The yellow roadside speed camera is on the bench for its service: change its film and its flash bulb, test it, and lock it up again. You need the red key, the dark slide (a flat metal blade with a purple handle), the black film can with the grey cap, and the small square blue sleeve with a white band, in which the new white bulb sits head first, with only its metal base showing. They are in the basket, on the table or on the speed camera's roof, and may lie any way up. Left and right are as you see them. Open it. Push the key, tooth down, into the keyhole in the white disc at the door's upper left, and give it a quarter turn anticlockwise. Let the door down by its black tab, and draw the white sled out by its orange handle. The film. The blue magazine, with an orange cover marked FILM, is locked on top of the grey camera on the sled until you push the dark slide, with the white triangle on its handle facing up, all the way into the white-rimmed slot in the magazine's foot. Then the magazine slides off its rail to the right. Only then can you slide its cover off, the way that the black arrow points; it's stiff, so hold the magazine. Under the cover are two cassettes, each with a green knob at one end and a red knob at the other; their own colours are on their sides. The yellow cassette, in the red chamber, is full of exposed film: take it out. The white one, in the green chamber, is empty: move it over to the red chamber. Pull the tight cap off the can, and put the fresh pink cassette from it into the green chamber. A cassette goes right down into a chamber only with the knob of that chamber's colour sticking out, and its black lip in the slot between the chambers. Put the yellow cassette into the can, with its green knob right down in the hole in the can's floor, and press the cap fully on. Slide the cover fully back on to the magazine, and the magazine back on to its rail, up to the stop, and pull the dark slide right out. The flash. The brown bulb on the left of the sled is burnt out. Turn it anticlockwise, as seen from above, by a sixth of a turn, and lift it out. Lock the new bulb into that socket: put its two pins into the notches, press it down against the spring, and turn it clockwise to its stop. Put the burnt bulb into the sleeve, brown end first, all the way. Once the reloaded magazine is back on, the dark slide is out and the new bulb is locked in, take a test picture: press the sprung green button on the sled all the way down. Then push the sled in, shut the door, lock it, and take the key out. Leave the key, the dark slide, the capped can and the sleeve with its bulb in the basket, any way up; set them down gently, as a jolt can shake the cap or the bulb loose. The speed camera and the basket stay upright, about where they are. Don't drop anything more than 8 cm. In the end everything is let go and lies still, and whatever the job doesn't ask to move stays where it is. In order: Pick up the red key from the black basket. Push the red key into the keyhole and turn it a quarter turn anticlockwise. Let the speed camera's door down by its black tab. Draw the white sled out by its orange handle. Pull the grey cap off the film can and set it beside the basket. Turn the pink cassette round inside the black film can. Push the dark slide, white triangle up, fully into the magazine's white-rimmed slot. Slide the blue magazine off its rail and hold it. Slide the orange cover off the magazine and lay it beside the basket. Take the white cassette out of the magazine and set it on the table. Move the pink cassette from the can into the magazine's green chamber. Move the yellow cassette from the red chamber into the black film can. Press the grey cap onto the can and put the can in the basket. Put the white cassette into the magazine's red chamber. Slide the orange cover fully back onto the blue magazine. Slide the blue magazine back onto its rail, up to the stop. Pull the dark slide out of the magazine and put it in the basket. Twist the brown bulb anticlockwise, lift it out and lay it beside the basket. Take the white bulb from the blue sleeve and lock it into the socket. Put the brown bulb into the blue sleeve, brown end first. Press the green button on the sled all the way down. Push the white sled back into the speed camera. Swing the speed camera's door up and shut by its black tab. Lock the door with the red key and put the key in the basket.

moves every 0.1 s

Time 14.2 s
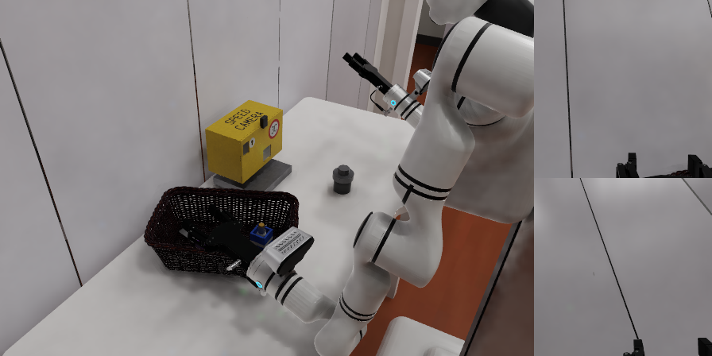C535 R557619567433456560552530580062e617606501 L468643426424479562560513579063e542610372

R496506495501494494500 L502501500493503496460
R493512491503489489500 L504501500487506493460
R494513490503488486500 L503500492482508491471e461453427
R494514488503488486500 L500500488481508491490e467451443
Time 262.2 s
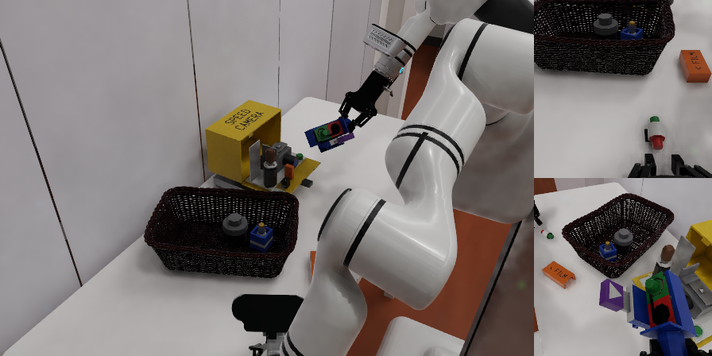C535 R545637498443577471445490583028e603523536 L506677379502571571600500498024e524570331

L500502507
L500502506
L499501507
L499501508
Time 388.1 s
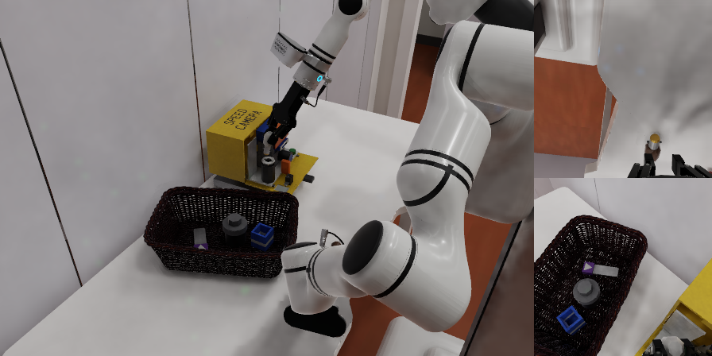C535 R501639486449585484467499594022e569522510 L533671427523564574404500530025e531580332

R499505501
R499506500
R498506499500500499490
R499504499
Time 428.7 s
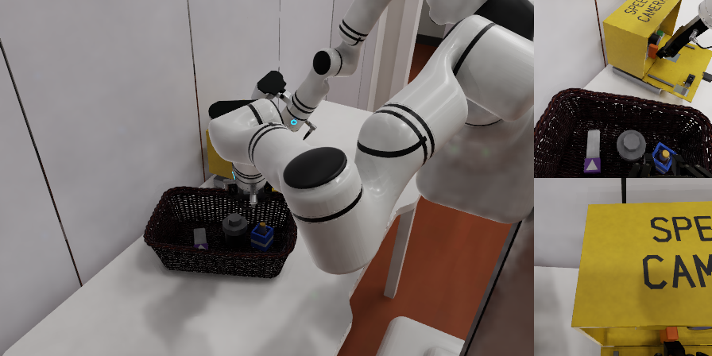C535 R496665503455586522543499590000e555544477 L493642436497581558600499507025e514566338

R490492504502500502500e500500495
R490493504502499502500
R490493504500502503500
R490493504501501503500
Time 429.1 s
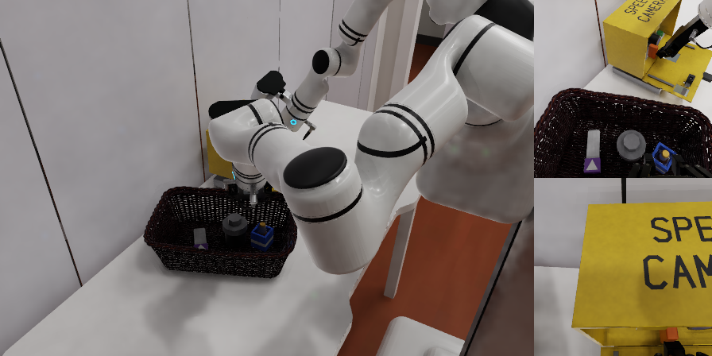C535 R496665503455587523543499590000e555545476 L493642436497581558600499507025e514566338

R490493504502500503500
R490493504502500503500
R490492504501500503500
R490492504501500503500
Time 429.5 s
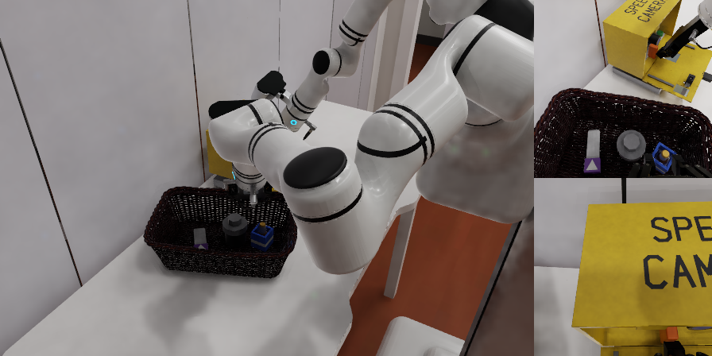C535 R496665503455586523543499590000e555545476 L493642436497581558600499507025e514566338

R490492504501500503500e500499497
R490493504502500503500e500500495
R490493504503498502500
R490493504
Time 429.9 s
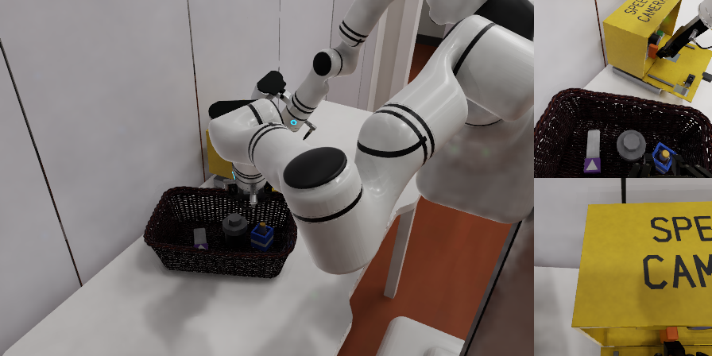C535 R496665503455586523543499590000e555545476 L493642436497581558600499507025e514566338

R490492504
R490492504502500503500
R501488499502500503500
R512483493501500503500
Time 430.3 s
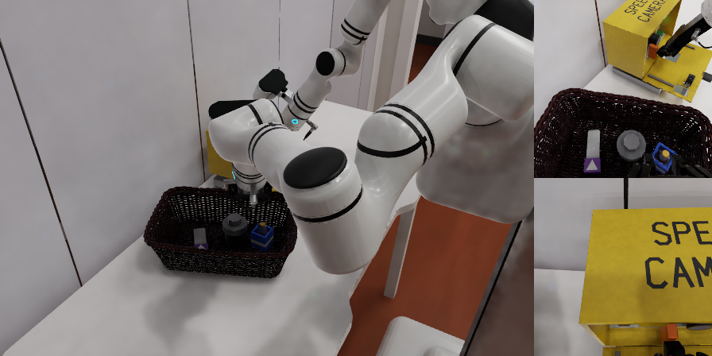C535 R496663503454585524543498590000e555543477 L493642436497581558600499507025e514566338

R524475490500501500500
R528468489500501498500
R527477487499500493500
R529491488497501489500
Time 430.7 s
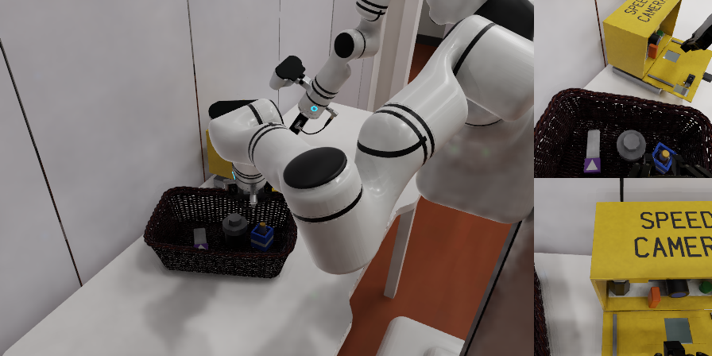C535 R509654498460589523543496590000e558529475 L493642436497581558600499507025e514566338

R528498488497501489500
R531505487496499489536
R531509488495499490536
R530510491494500490527
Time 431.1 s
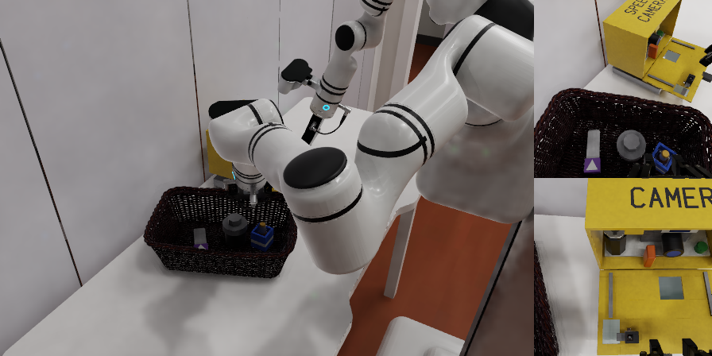C535 R520655494472594518543495590028e559527467 L493642436497581558600499507025e514566338

R521507494496500493508
R515508495497500496500
R514510496497500497500
R513510496497501497500
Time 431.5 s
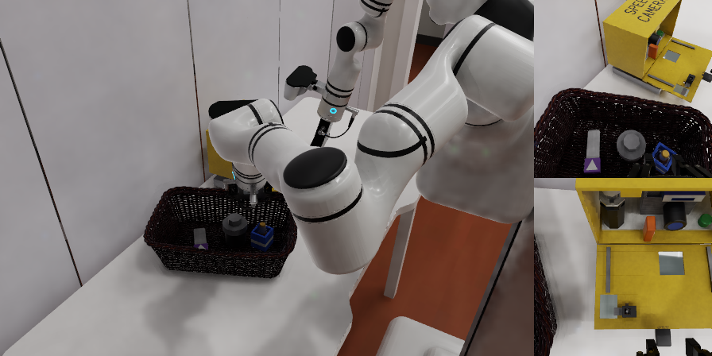C535 R527659491479597513542496591036e559528469 L493642436497581558600499507025e514566338

R510508497497502498500
R508507497498501498500
R507506499498501498500
R506506498
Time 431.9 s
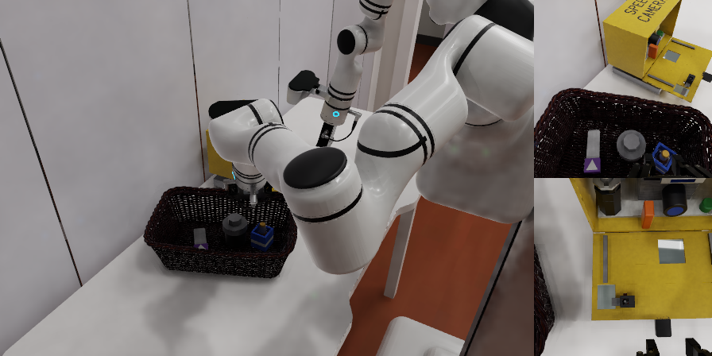C535 R530662491482598511543498590036e558529472 L493642436497581558600499507025e514566338

R506505498498501499500
R506505497
R505504499499500499500
R504502499
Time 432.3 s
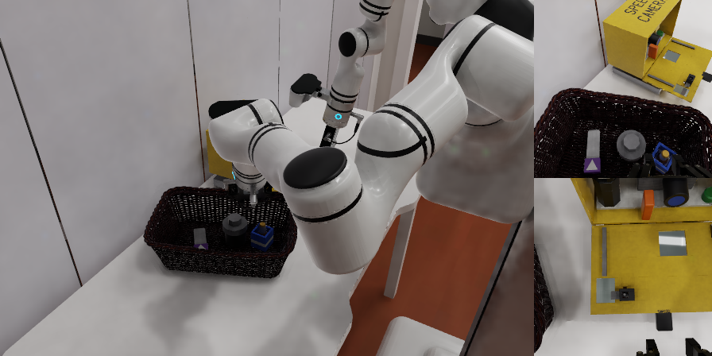C535 R532663490483598509543499590036e558530474 L493642436497581558600499507025e514566338

hold
hold
hold
R500503501
R498505501
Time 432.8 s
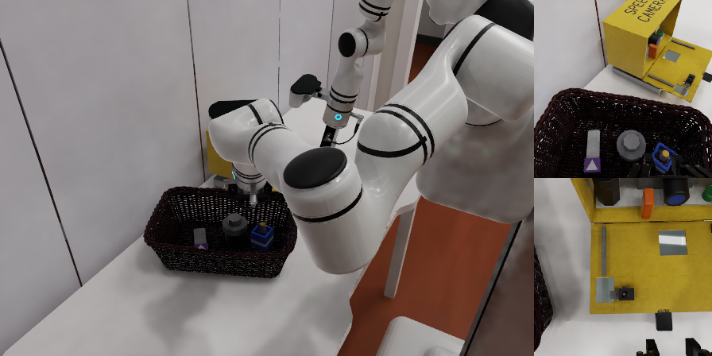C535 R532664490483598509543499590036e557531474 L493642436497581558600499507025e514566338

R498505501
R499506501
R498506502
R499506502
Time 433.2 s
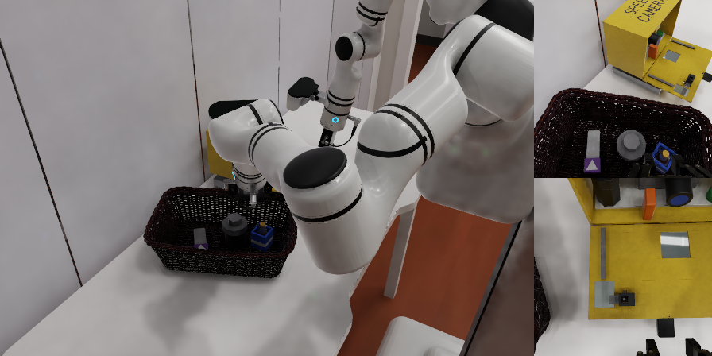C535 R530666491483598509543499590036e557533474 L493642436497581558600499507025e514566338

R499506501
R498506501e499508494
R498505501e499507494
R498506500
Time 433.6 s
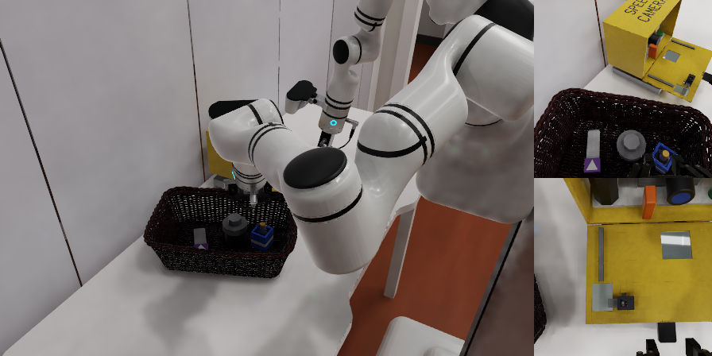C535 R530668491483598509543499590036e557535473 L493642436497581558600499507025e514566338

R498506501
R499506501
R499506501
R498507501
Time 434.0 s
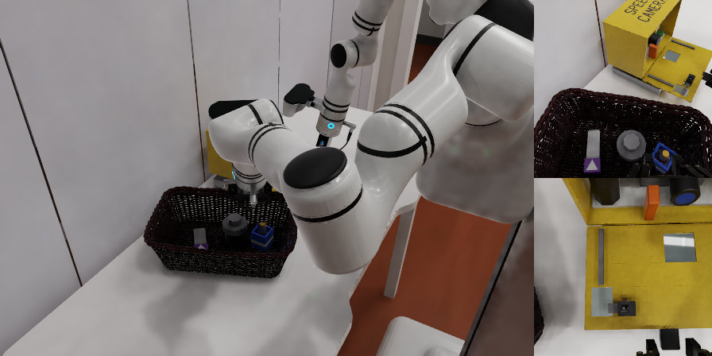C535 R528670492483598509543499590036e556538473 L493642436497581558600499507025e514566338

R499506500
R500505500
R500505500
R500504501500501499464
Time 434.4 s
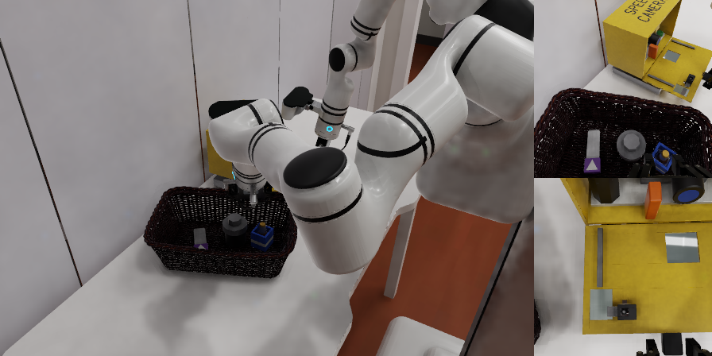C535 R528672492484598509543499590029e556540472 L493642436497581558600499507025e514566338

R501502500500501499464
R500500499500500500478e500498505
R501500500500500500481e500498507
R501500500500500500481
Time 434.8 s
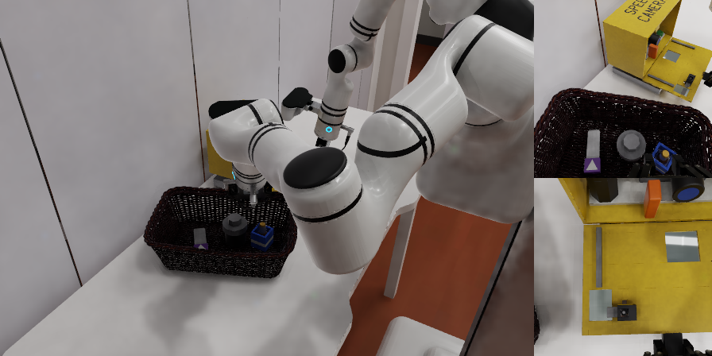C535 R528672492484598509543499590020e556540473 L493642436497581558600499507025e514566338

R501500500500500500481
hold
hold
R500500500
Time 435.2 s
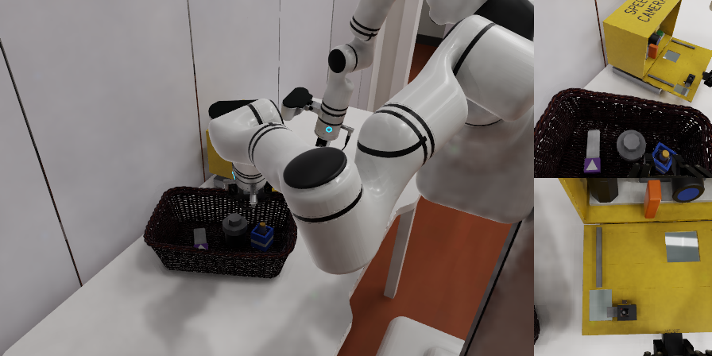C535 R528672492484598509543499590020e556540473 L493642436497581558600499507025e514566338

hold
hold
hold
R499489500503500507490
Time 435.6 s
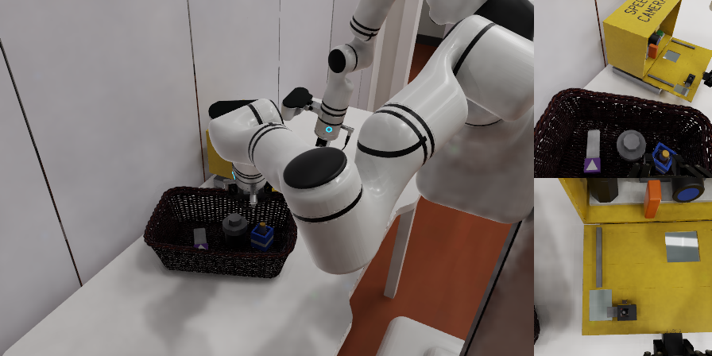C535 R528672492482598510542499591020e556540475 L493642436497581558600499507025e514566338

R499477500507500515490
R496470502508502518490
R494471503508501518490
R492473505508500518490
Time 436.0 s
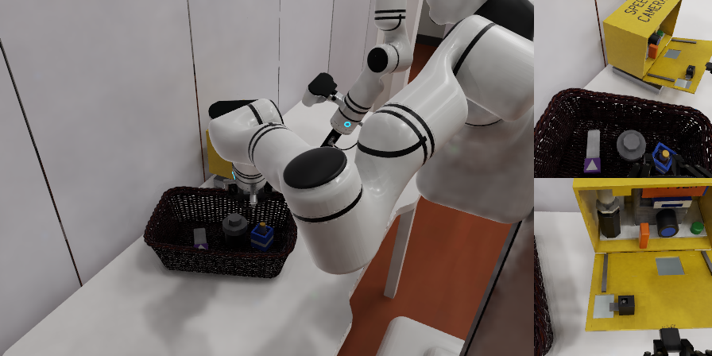C535 R527661492459589521544499590020e557537492 L493642436497581558600499507025e514566338

R490474505508499517490
R488475507508499514490
R486474508507500512490
R482473509505500508490
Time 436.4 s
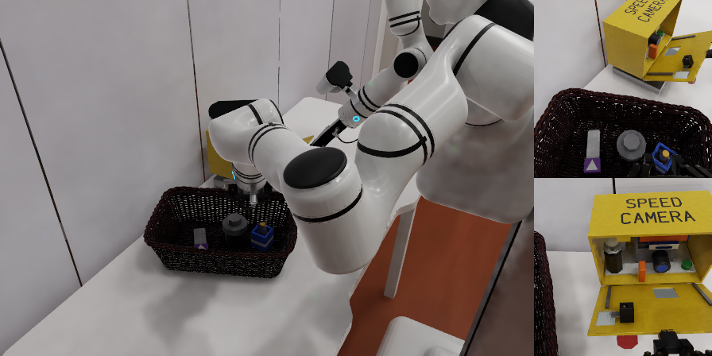C535 R523652494444578528544499590020e557538491 L493642436497581558600499507025e514566338

R480473510503500504490
R477473512501500503490
R474473513501500503490
R471475515502500503490
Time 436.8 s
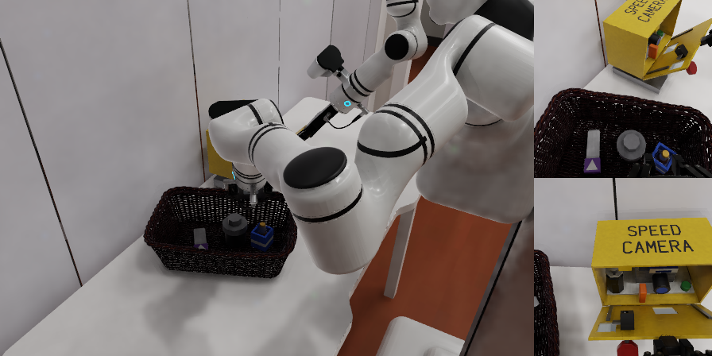C535 R518645496444578527543499590020e559530492 L493642436497581558600499507025e514566338

R468476516502501504490
R465478517502501505490
R500500500500500500490
R500500500
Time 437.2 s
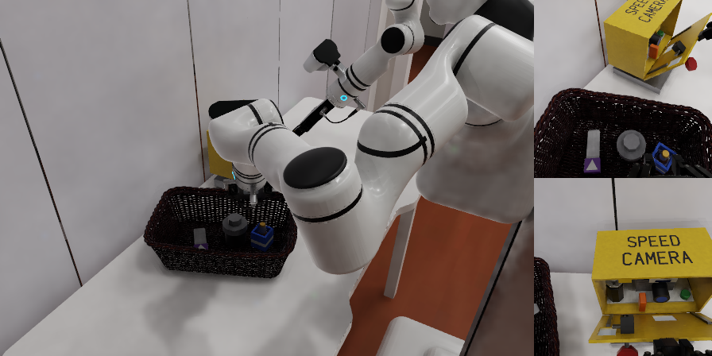C535 R516642498444578528543499590020e560527492 L493642436497581558600499507025e514566338

R500498500
hold
R492492504501501501490
R484485507502501503490
R476481511502501504490
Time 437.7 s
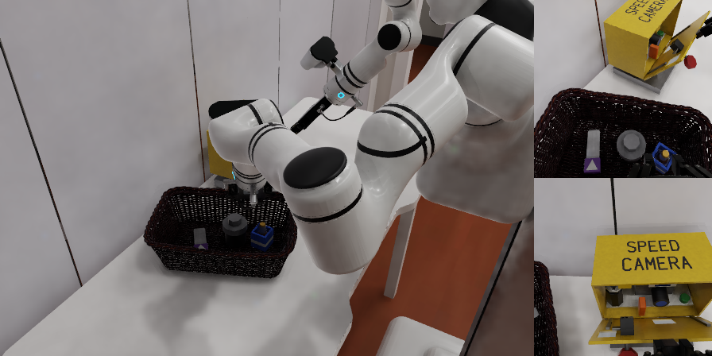C535 R514640499444578528544499590020e561525492 L493642436497581558600499507025e514566338

R472480513502500504490
R470483514502500504490
R473487513501501503490
R481491509
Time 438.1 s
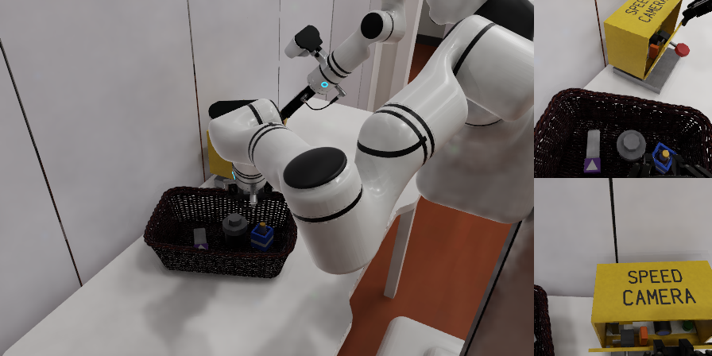C535 R505635503442576529544499590020e562521492 L493642436497581558600499507025e514566338

R485494507
R484495507
R486496506
R489497505
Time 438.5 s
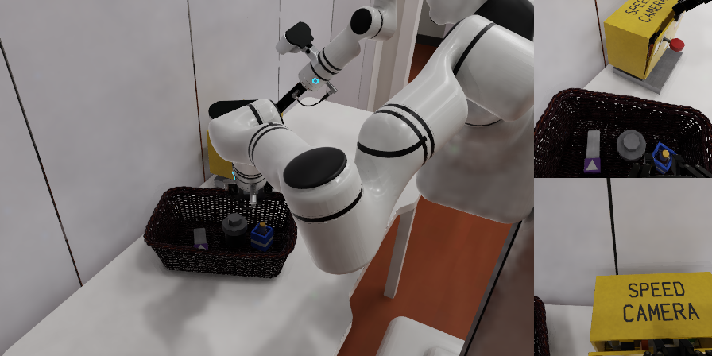C535 R500634505442576530544499590020e562521492 L493642436497581558600499507025e514566338

R491497504
R491497504
R493498503
R494498503
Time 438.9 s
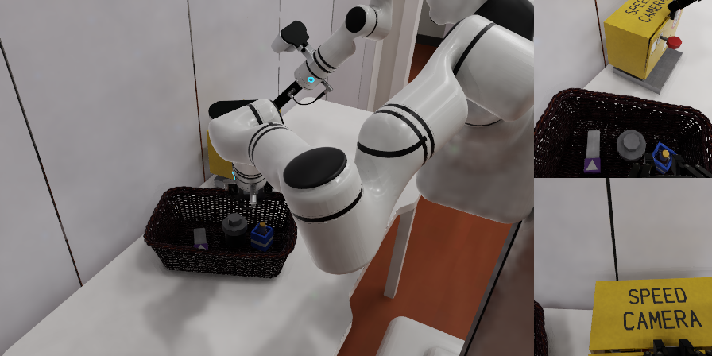C535 R498634506442576529544499590020e562521492 L493642436497581558600499507025e514566338

R494498503
R493498503
R493498503
R494498502
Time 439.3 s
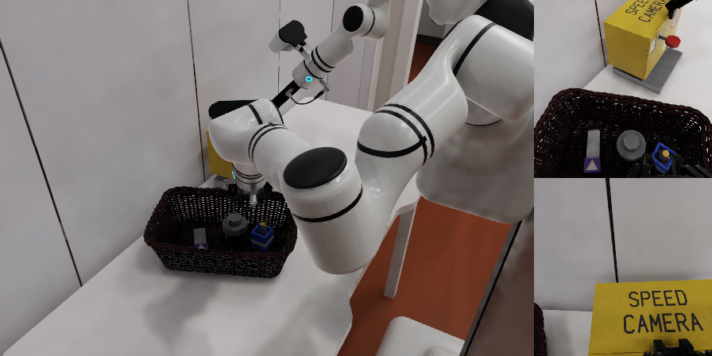C535 R498634507442576529544499590020e562521492 L493642436497581558600499507025e514566338

R494498502
R494498502
R495498502
R495498502
R494498502
R494498502
R495498502
R496498502501500501517 L501499501506498495500
R497498501501500501517 L502499503511497489500
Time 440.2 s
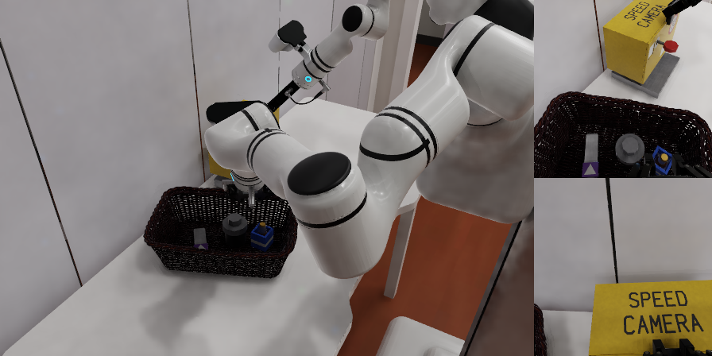C535 R497634507442576530544499590027e562521492 L493642436500578562600495507025e516567337

R498498501500500500514 L503501502512495485500
R501499499 L505499505513495485500
R502496499 L505499505513495485500
R503495498 L506499506513495485500
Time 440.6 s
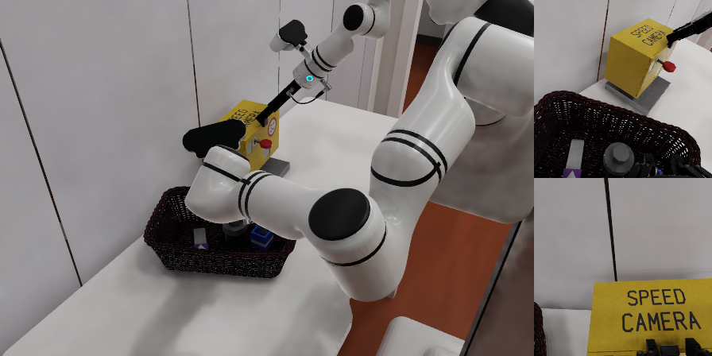C535 R498634507442576530544499590035e563520492 L493641437509565576596474511025e521576336

R511486493 L506498508513494485500
R520479488 L507498509513494485500
R521479491500495500500 L507498509512494486500
R520481496500490499500 L507498510512493486500
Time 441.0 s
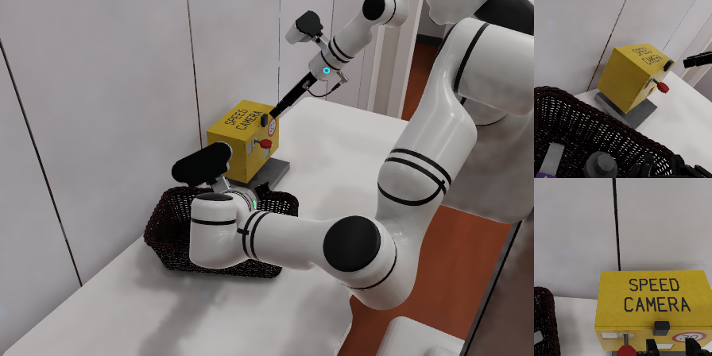C535 R507628503442577526539498592035e567513494 L495641440513548587588454512025e526585339

R516488508500487498500 L507497511511492486500
R513494516500484498500 L508497512511492486500
R511499524499484498500 L508496514510491486500
R511501527499484498500 L508496515509490485500
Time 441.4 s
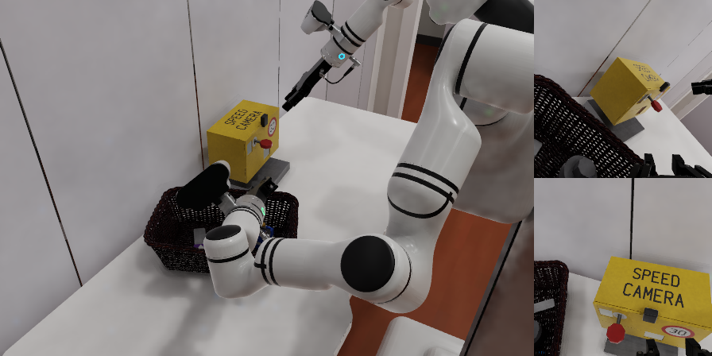C535 R512626506440579513518498598035e576510508 L497640444511535593577438514025e531592341

R509501530499484498500 L509496517507490485500
R509502530499484498500 L511496519506490485500
R506500520500491500500 L511496520505490485500
R504501511 L509498521505491484500
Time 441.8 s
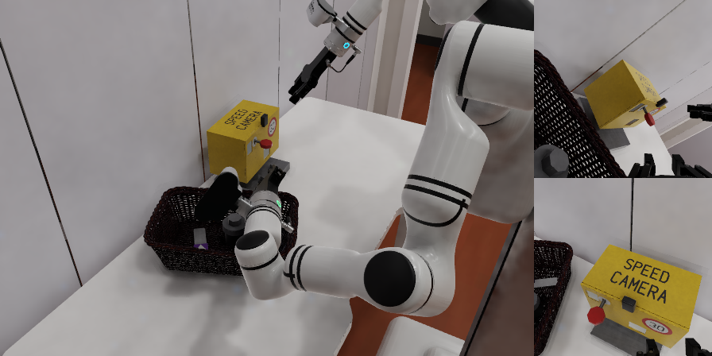C535 R516627517440580500498498600035e590513524 L501638453503524597556419518025e539598343

L507500522505491484500
L507500524506491484500
L507501526507491485500
L506502527507491485500
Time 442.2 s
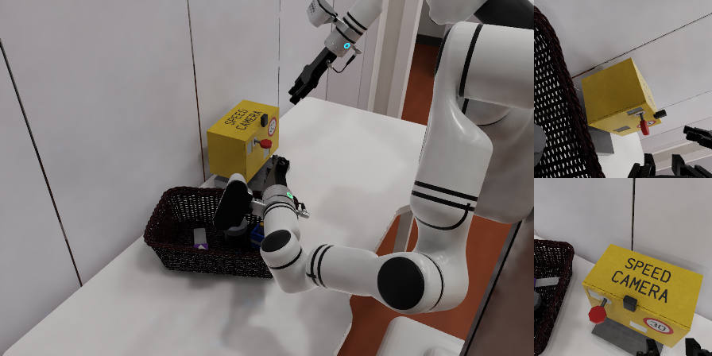C535 R516627516440580500498499600035e590513525 L504639463495516599535408517025e545603349

L504505528508492484500
L503506529509492484500
L502505530509493486500
L502503527508494488500
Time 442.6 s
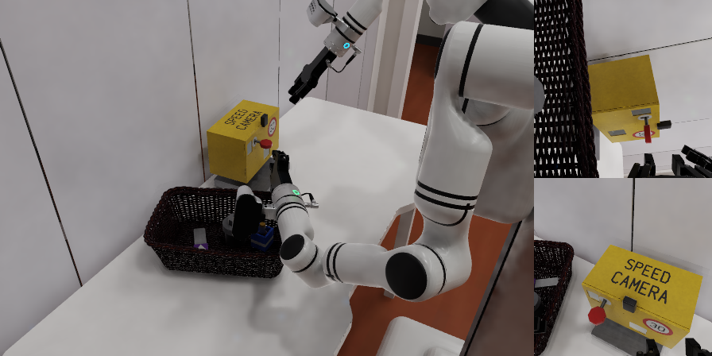C535 R515627517440580500498498600035e590513525 L505642473486507599513401509025e550609359

L501502522506495491500
L501501518505496494500
L499501514504497495500e496502512
L500501512503498496500e493501508
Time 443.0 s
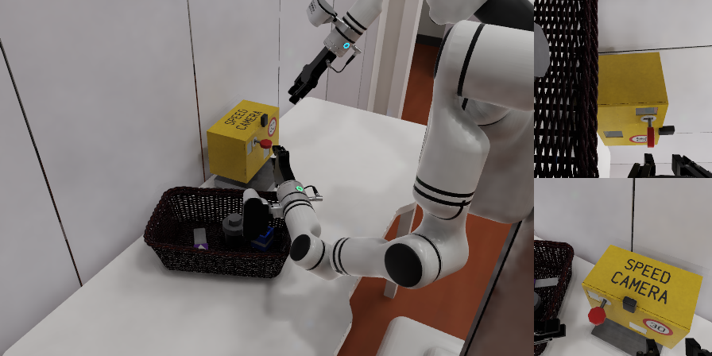C535 R515627517440580500498498600035e590513525 L505643480482502598504400503025e551612367

L497501508502499497500
L498501507502499498500
L499499508502499499500
L500500508502499498500
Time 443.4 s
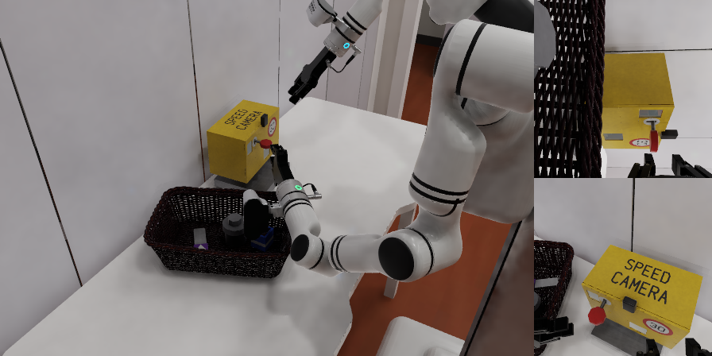C535 R515627517440580500498498600035e590513525 L504644483480501598501400501025e550612370

L500500508502499498500
L500500506
L500499503e495499498
Le495499496
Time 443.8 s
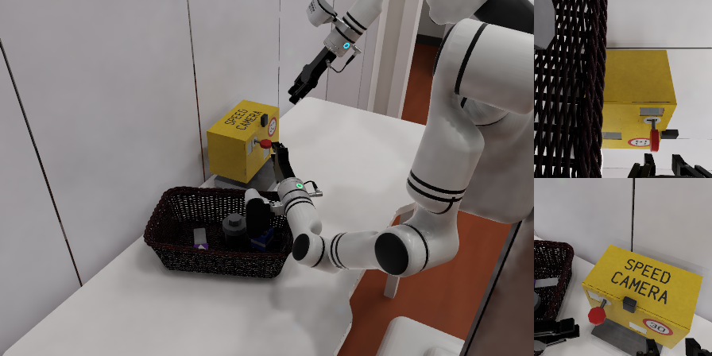C535 R515627517440580500498498600035e590513525 L505644485480499598500400499025e550612372

L497500499
L498501499
hold
hold
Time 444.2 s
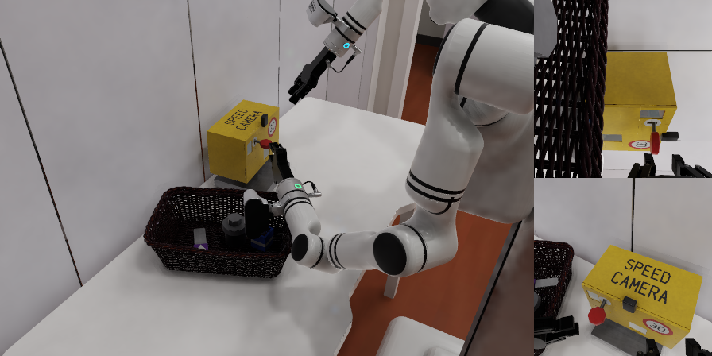C535 R515627517440580500498498600035e590513525 L504644485479499598500400499025e549612372

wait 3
L499500502
L498501505501499501500
L498500506
L499499508502499500500
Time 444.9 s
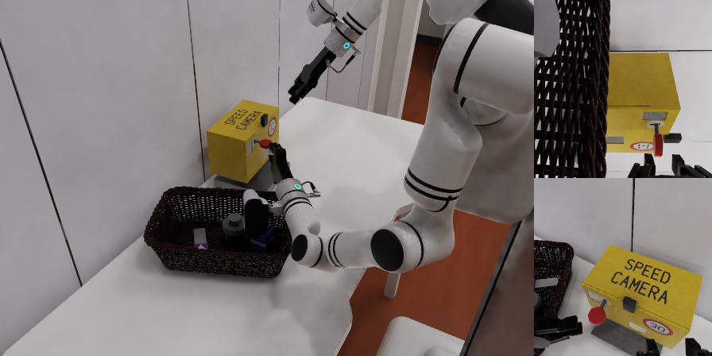C535 R515627517440580500498498600035e590513525 L504645486479499598501400499025e549612373

L498499507503499501500
L499500507e491499509
L499497508e490498506
L495498506501499501500
